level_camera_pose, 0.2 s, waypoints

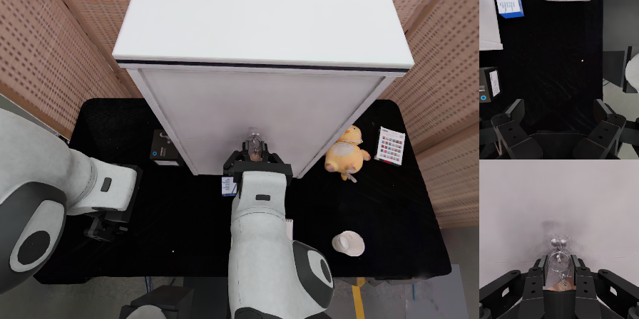R 37 449 206, 2 44 90, 100 5 -5, 28. L -248 495 80, 1 100 -4, -8 -4 -100, 85. Camera 797, 1 93 37, 100 -1 0
R509612301502544590600505495028 L438624270501600496492496400085

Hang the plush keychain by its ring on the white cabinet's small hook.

R509614302503544590600505495000
